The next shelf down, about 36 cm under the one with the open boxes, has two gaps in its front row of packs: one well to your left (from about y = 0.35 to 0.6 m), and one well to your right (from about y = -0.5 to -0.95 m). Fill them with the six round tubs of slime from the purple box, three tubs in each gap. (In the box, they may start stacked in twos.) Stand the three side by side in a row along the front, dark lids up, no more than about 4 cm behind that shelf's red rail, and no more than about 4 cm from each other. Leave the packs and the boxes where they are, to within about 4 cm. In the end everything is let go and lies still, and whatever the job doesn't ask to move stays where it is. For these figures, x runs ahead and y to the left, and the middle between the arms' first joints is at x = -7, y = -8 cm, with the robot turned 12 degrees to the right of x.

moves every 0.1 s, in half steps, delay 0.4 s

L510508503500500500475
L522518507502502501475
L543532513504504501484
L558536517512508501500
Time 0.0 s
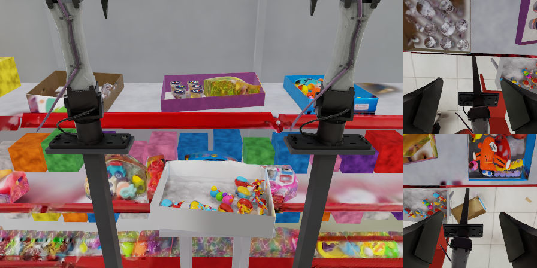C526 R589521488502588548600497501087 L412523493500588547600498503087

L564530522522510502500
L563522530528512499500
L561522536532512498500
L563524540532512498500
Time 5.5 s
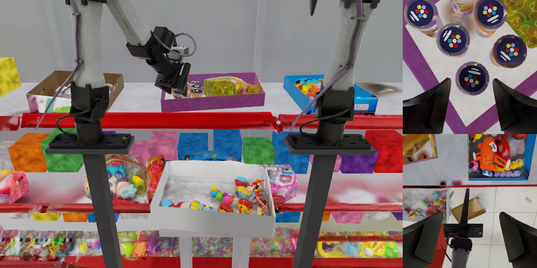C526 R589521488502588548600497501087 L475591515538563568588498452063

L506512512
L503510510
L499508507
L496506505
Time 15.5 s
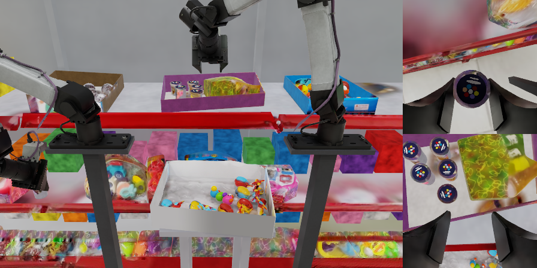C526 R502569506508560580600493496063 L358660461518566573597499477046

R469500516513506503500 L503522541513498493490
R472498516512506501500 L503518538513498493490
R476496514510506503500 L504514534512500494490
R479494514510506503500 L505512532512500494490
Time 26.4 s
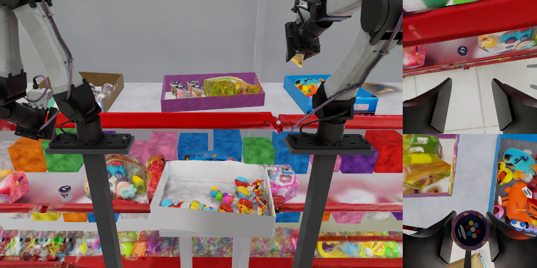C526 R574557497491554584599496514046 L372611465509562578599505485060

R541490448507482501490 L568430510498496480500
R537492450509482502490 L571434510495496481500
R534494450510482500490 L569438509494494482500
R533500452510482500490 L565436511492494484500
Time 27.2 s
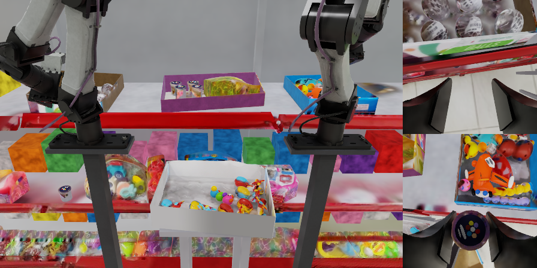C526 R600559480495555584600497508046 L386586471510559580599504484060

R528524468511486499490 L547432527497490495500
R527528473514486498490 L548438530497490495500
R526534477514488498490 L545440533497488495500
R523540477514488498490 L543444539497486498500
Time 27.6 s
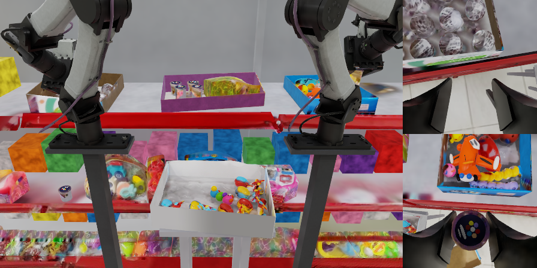C526 R611565472496556583600498506046 L396577475514560579598500482060

R522544482514488498490 L542446543498484499500
R524546486515490497490 L540448549502482501500
R526546490517490495490 L533446559508480503500
R529548495516490492490 L530446569512480507500
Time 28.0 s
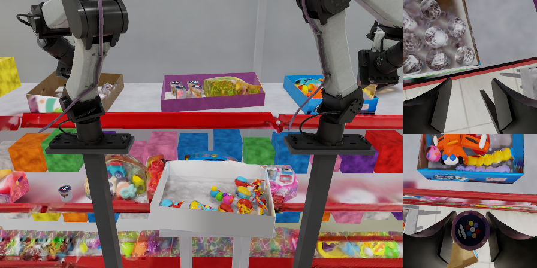C526 R620574465496557582600499506046 L407570480519561577598497478060

R532550498517492491490 L528446578515480507500
R533552500517492491490 L528450584516480505500
R532554502517494491490 L529452589519478505500
R533554503515494491490 L531450590520478503500
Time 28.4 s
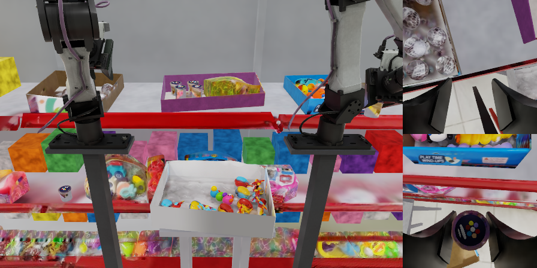C526 R624586460493557582600502507046 L419567485522565572597494476060

R535554504515494491490 L535448594523478503500
R538556507515496491490 L537448595524480501500
R544554509516496490490 L540452595524480501500
R550554511514496488490 L543454595524480501500
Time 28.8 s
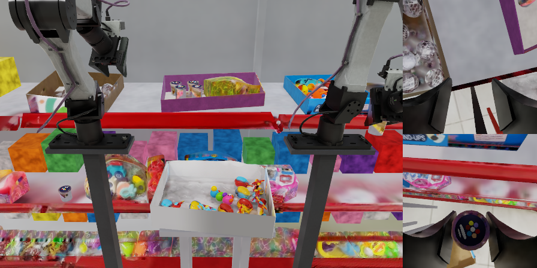C526 R629600458491557582599501510046 L428567492521568570597494477060

R550556514514496488490 L547454596526480500500
R546556516515496491490 L550454595525482497500
R542558518513498493490 L551456594525480497500
R541560519515498494490 L555456595525480497500
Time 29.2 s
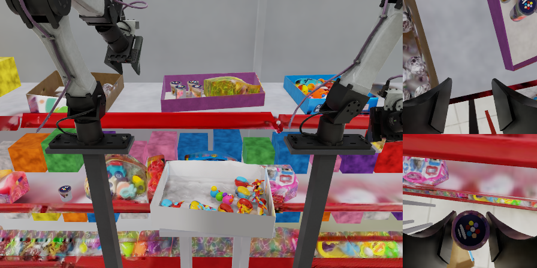C526 R631614456489557582599502512046 L437568501519569570597496478060

R538560523515498494490 L559458590524482496500
R536562526514496496490 L560462588525480494500
R534560532514496496490 L562464587525480494500
R532560533514496498490 L564464584522480495500
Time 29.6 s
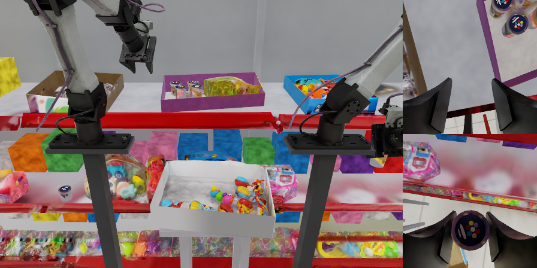C526 R636627456488556582599500515046 L447569510516569570598498480060

R526560538513496500490 L565464582522480495500
R523562541513496503490 L565466582523480493500
R519560543513496503490 L566470578522480495500
R517560546513498506490 L567476576521480493500
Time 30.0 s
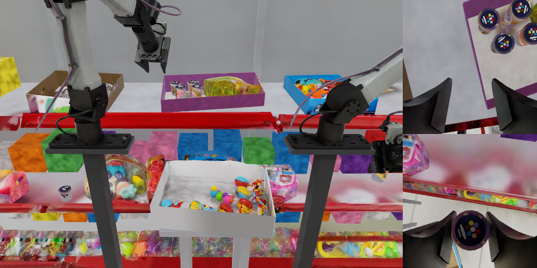C526 R640639457488556582599498515046 L456571517514569571598499482060

R516558548513498506490 L570476573521480493500
R513554548512500507490 L565476569519480492500
R509532540514500508490 L547474557518482494500
R504522537513502510490 L537476550518482494500
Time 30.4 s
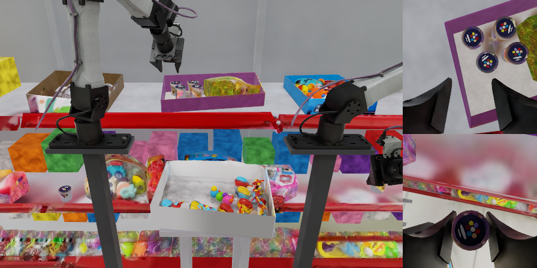C526 R645655461487557581598495519046 L468573526511568573599500485060

R503516535513502510490 L531478542517484495500
R502518537513500510490 L532482540514484496500
R497514536513500510490 L531482538514486496500
R495508532513500510490 L525482533514486496500
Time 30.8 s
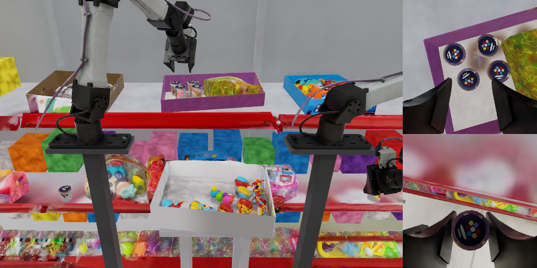C526 R647666465487557581598494521046 L478574533510566574599499488060

R495502529513500510490 L519482528512488497500
R496502528513500510490 L516482528512488497500
R496500528513500510490 L518482529512488497500
R493500528513500510490 L518482529511488496500
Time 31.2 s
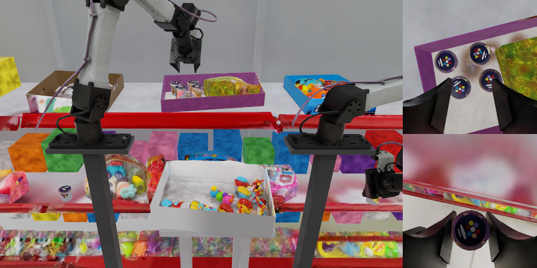C526 R648672467487557581598493520046 L483575536508565576600499490060

R493500528513498510490 L517482526510490497500
R493494525513498510490 L511482521510490497500
R493490522513498510490 L506482518510490497500
R491484521511500511490 L503482515508490499500
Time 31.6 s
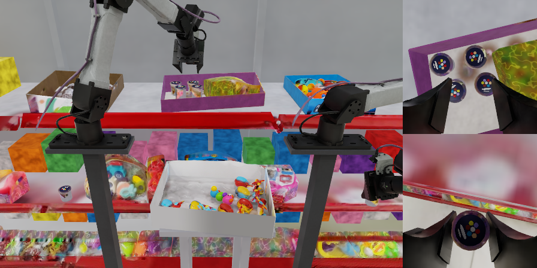C526 R649675469487557582598493520046 L485576537508565576600499491060

R490484520511500511490 L502482517508490499500
R490484520513500510490 L502482517508490499500
R490484520513498510490 L504482518511490499500
R491486518511498509490 L502484514508492499500
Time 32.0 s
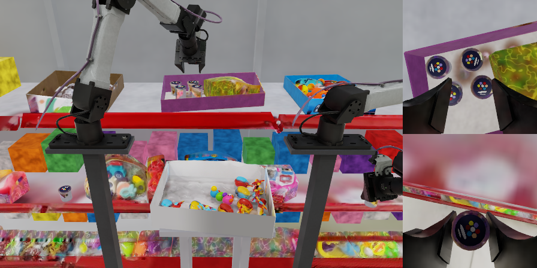C526 R649676469487556582598493520046 L487576538508564576600498492060

R493490512507498508490 L503488510507494498500
R488494506504500508490 L503490510507496498500
R487498500501500508490 L502492507
R490500497 L503494505
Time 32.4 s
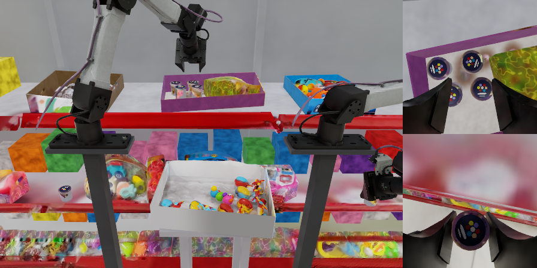C526 R649675470487555583598494520046 L487575539506563577600498494060

R492502497 L505496504
R497502498 L505498504
hold
hold
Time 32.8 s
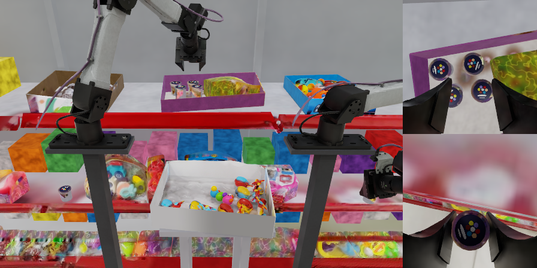C526 R649674472485551585598495520046 L486574540503562579600499497060

hold
L500504497
L500504497
L500504497
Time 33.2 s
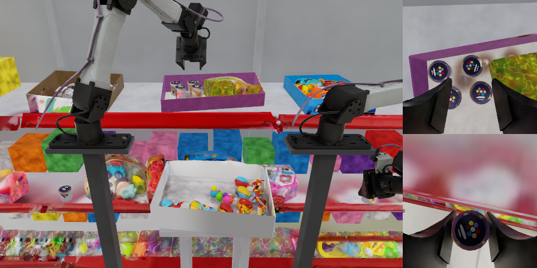C526 R647674472484551584598497520046 L487573541504560580600498497060

L500504497
L500504497
L500504497
L498504499
L498504499
L498504499
R499510527 L498520506
R494518556 L499538514
R495524575 L500548520
R498532583 L499556527
R512534576501506493490 L501554528
R523528559499510492490 L498540529
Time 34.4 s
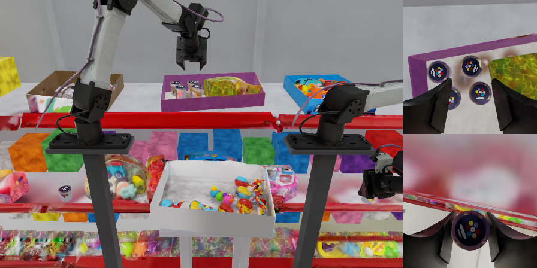C526 R647675474483551584598498521046 L487574541504560580600498496060

R525526545500510490490 L496534530
R527522534500510490490 L497526533
R529522528500508490490 L498524532
R523518523500506490490 L499518530
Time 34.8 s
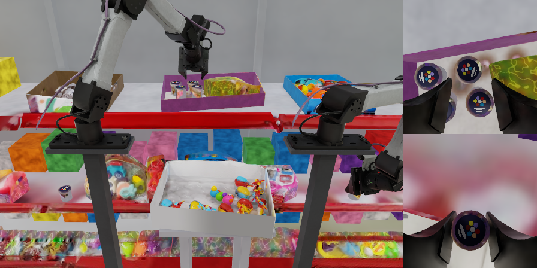C526 R642680484479550584597501524046 L489583543504562579600499497060

R522512520500506490490 L501504528
R520510516500504490490 L500498526
R519510512500504490490 L499500524
R519510512500504490490 L499502524
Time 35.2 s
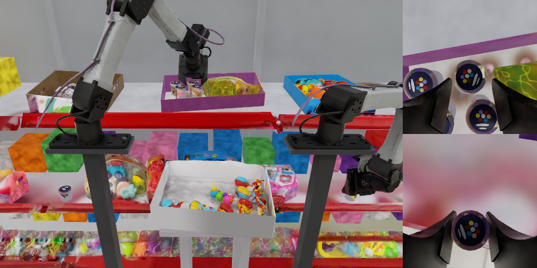C526 R642685490480551584598501522046 L488592546503562578600499497060

R517510511500504490490 L499506524
R516512512500504490490 L496506525
R517508511501504488490 L498506522
R515508507499504489490 L499502517
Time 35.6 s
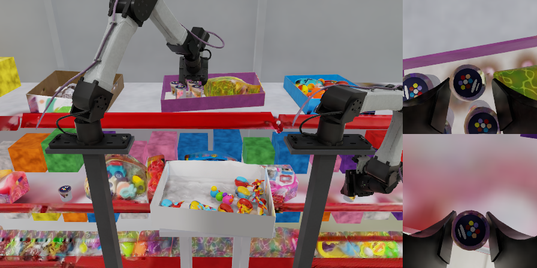C526 R642687491481551584598502522046 L489594547504561579600498497060

R512508501497504490490 L500500513
R512510501496504492490 L500498510
R512508501496504492490 L500498510
R512508501496504492490 L500498510
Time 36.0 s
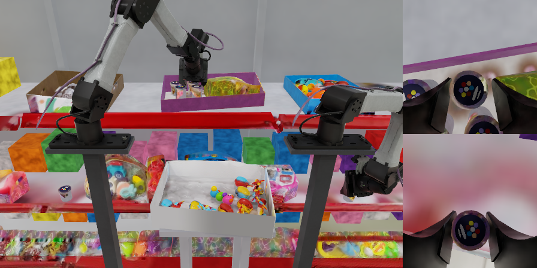C526 R642688492481550585598501521046 L488595549503561579600498497060

R510508500496504492490 L500498510
R510508497497504495490 L499496507
R508508496497502495490 L502496504
R505508494 L500494503
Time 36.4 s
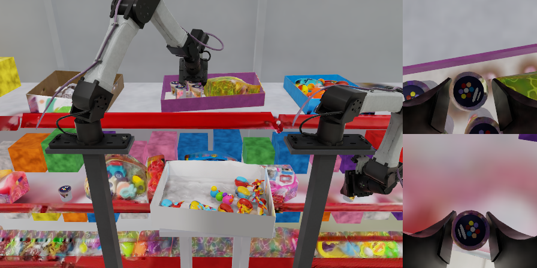C526 R642688493482550585598500521046 L488595550504561579600498497060

R504506495 L500494503
R504506495 L500496503
R504506495 L499496502
R502506494
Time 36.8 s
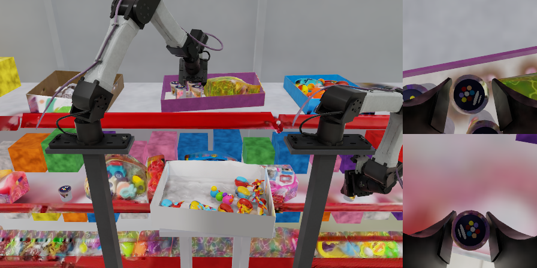C526 R643688493483550585598498521046 L488596550505561579600498496060

R502506494
R504506495496502499516 L500498500500500500474
R502506494496502499516 L500498500500500500474
R501504496497502500512 L500498500500500500484
R499492504 L498498499500500500489
R499486507506496502500 L498498499500500500489
R499486507506496502500 L498498499500500500489
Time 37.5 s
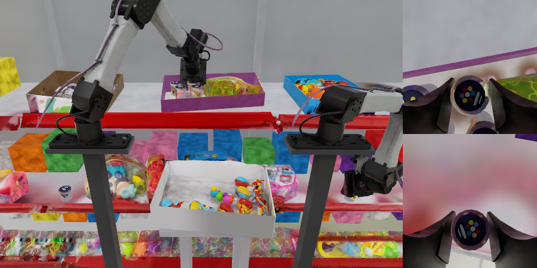C526 R643689492485552584598497520054 L488595551505561579600498495048

R500488500506496502500 L498484499
R502488491506496502500 L498470499
R503488480506496502500 L498444499
R508488468506498502500 L498418499
R509486456506498502500 L499394502
R506484451505496504500 L499372502
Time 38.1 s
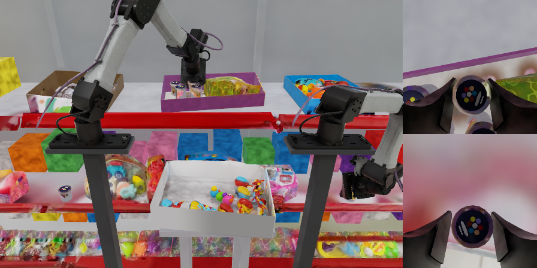C526 R643691491486554583598497519060 L488595551505561579600498495046

R503476441505494504500 L499358502
R507466437505494504500 L497358498
R511458425 L478376483
R512450417 L461394469500502500490
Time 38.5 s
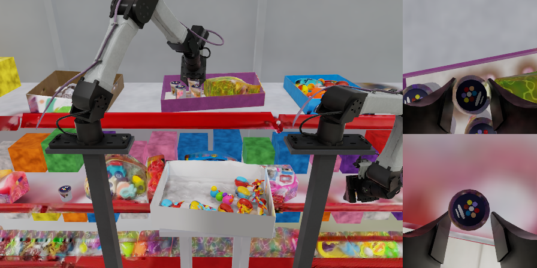C526 R645691486487554583598496518060 L488591551504563578600499495046

R500434432 L439416454499504502490
R498412455499494502500 L427432447499506502490
R497396472501492498500 L423452439496508502490
R496392479501492498500 L427460440499510502490
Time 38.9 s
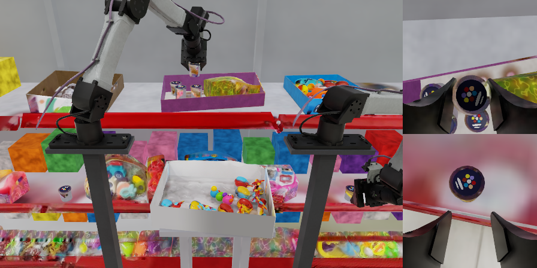C526 R648688476486551585598495518060 L489576552505561579600497495046

R489394481 L433464440500512500490
R486396479 L435460441503512500490
R482398481 L440454447505512497490
R481398482 L442452451508510496490
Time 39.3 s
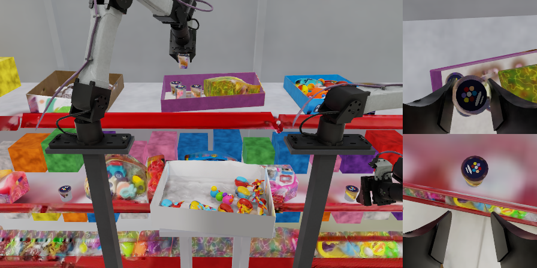C526 R647677468485552584598496520060 L478567546506561579600497494046

R481396485 L443454450508510496490
R478396485499500502500 L444458448508512496490
R477398487 L445460447508512496490
R474398487 L447462445508512496490
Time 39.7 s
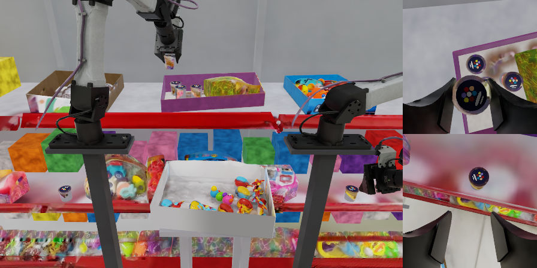C526 R644663466484552584598496521060 L466566537508564576600499491046

R471402488 L448464444507512498490
R469402488 L449468442507512498490
R469402488 L448472436504512498490
R466402488496500505500 L448480431503512500490
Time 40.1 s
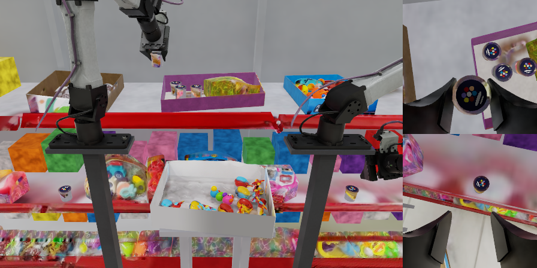C526 R642650464484552584598495521060 L456563531509564576599498490046

R462404490495500506500 L449484426500512500490
R456406491497502508500 L450490425497512500490
R451408494497502510500 L451492423497512500490
R448408495496502512500 L454496423497512500490
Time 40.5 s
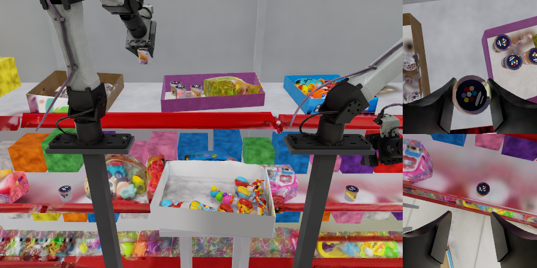C526 R638633463485552584597493522060 L444557523512561579599498487046

R446408498496502512500 L456500420496512499490
R443410501496502515500 L458502418496512499490
R436414503495500516500 L459506419496512499490
R433416504495500516500 L460508418496512499490
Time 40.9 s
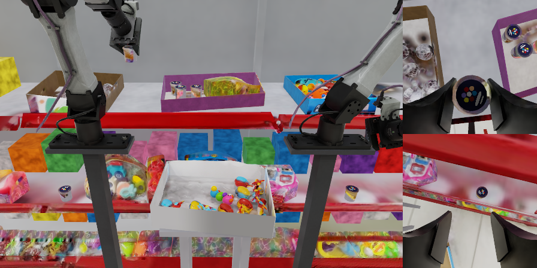C526 R635619463487552584597490521060 L434554515512560579599498486046

R428418504494500518500 L465512419494514498490
R425418505495500519500 L466514420494514498490
R424422506495500519500 L469520420494514498490
R421426506494500521500 L471524421495514496490
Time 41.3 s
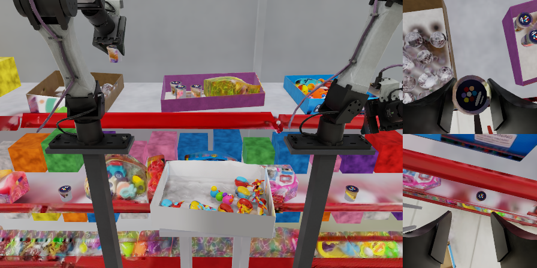C526 R631605464488553584597488521060 L423552505512559580599499487046

R417430508492500519500 L474528423495516496490
R417434511492500519500 L475528425497516495490
R416438513492500519500 L480532428497516495490
R416442513492500519500 L483536431498516493490
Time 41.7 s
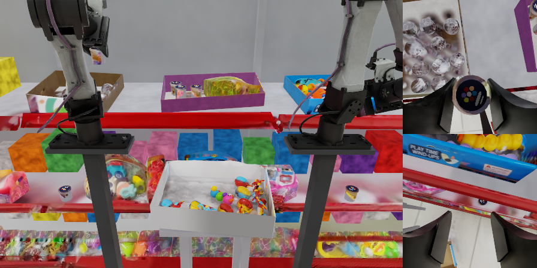C526 R625591466487552584596487523060 L412552496510560580599500488046

R416446516492498517500 L487542436498518493490
R418448520492498514500 L487546442501518493490
R421450522492498514500 L489552446499516492490
R426454526491500511500 L493560451500516490490
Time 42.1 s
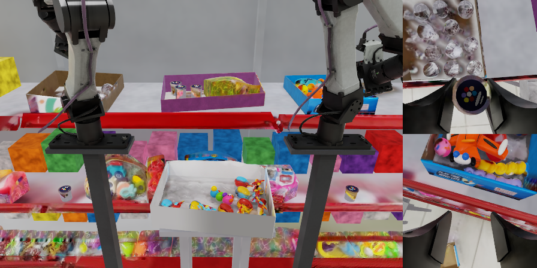C526 R615579470483552583596489527060 L401555486507561579600500491046

R429456528493500509500 L493560457500516490490
R436456533493500505500 L494560459503514490490
R443456539497502500500 L494562465503514490490
R449454549502504497500 L496564466506512489490
